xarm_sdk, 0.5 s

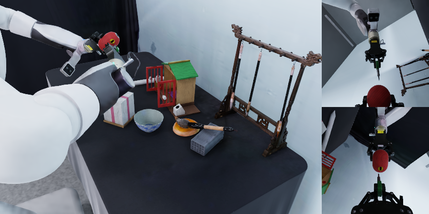R 414 5 305, 29 96 -1, -53 17 83, 9. L 421 137 293, 29 -90 32, 55 -12 -83, 56. Camera 178 -813 621, 38 75 -54, 90 -45 0
right.set_servo_cartesian([414.0, 4.6, 305.2, 90.5, 34.0, 163.1])
right.set_gripper_position(107)
left.set_servo_cartesian([421.3, 137.1, 293.0, -68.7, 27.5, -152.3])
left.set_gripper_position(690)

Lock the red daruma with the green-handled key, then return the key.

right.set_servo_cartesian([412.8, 18.5, 311.3, 92.1, 33.8, 164.9])
right.set_gripper_position(0)
left.set_gripper_position(564)
